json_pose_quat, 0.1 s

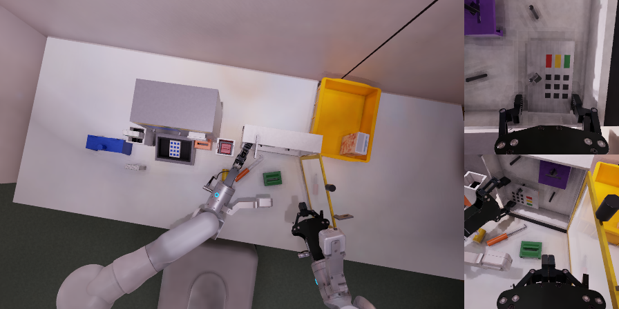R 526 -237 171, 77 28 -57, 34 -94 0, 0. L 674 -83 93, 94 -34 -5, -6 -3 -100, 64. Camera 605 -44 812, 5 1 -100, 14 -99 0
{"right": {"position": [0.526, -0.237, 0.171], "rotation": [0.079, -0.874, -0.152, -0.456], "gripper": 0.000}, "left": {"position": [0.674, -0.083, 0.093], "rotation": [0.381, -0.428, 0.585, -0.574], "gripper": 0.064}}

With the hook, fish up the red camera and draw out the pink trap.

{"right": {"rotation": [0.080, -0.874, -0.152, -0.456]}, "left": {"position": [0.669, -0.081, 0.093], "rotation": [0.381, -0.428, 0.585, -0.573]}}
